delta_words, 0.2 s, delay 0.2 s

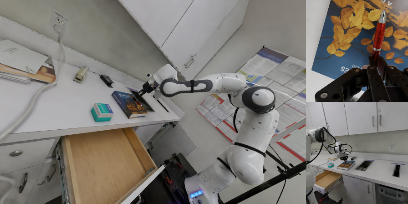R 34 268 678, -21 96 18, -24 12 -96, 12. Camera 356, 22 29 93, 80 -60 0

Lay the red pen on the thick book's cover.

R right 1 down 16 tipaway 0 close 12
